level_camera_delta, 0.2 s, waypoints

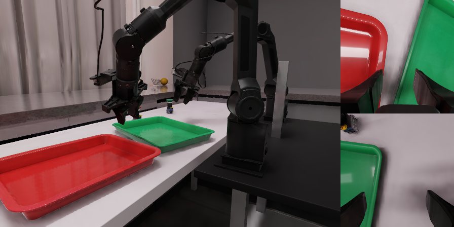R 49 119 912, -41 91 6, 63 23 74, 72. L -129 127 599, -14 89 44, 54 -31 79, 40. Camera 224, 0 19 98, 100 -1 0

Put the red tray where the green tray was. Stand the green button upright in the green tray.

R494496539507493500501 L503496481500487498501
